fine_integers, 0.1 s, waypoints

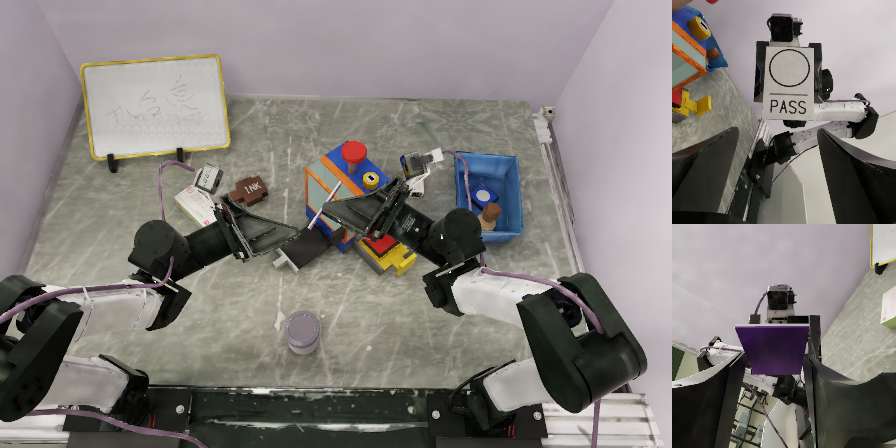R 263 -31 268, 44 86 25, 48 1 -88, 56. L 233 38 242, 43 -88 21, -46 -2 89, 80. Camera -175 -14 938, 52 -3 -86, 1 -100 4
26263,-3124,26849,-13606,254,-7748,5567,23277,3776,24234,14025,140,7430,7951

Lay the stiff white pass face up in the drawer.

26322,-3136,26537,-13707,213,-7865,4337,24448,2437,25485,13799,119,7686,7967
